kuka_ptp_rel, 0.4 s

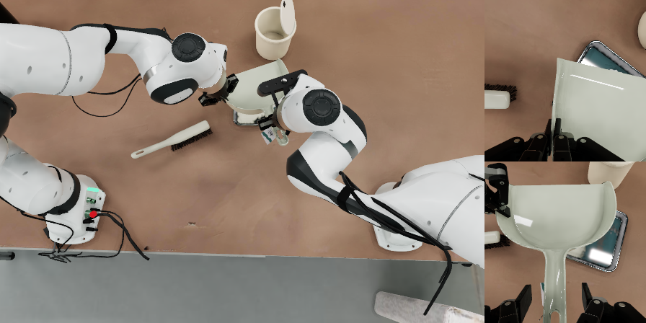R joints 12 -40 59 -150 29 139 27, 196 -110 255, 34 12 -93, 38 -93 2, 62. L joints -36 5 -26 -136 6 153 -99, 289 43 181, 13 -19 -97, 54 -81 23, 6. Camera -190 -8 1175, 27 -1 -96, 2 -100 1

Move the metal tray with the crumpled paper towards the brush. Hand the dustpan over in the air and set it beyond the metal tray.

R: PTP_REL {A1 -2.51, A2 2.20, A3 2.68, A4 -0.10, A5 -0.15, A6 2.79, A7 0.11}
R: GRIP(62.0)
L: GRIP(0.3)
